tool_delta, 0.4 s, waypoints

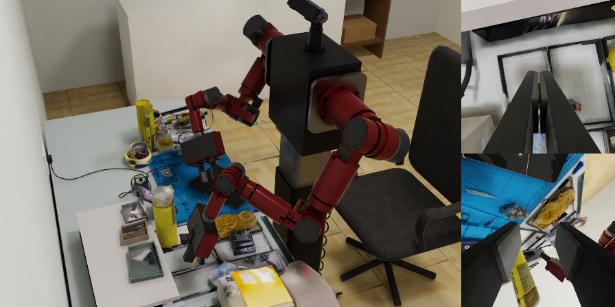R -74 1157 1545, 24 71 -66, 83 -50 -23, 37. L -125 1186 1183, -40 91 -13, -21 5 98, 1. Camera 1276, 0 56 83, 100 0 0

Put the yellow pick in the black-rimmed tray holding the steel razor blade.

R500500500500500500499 L487451551516502506499
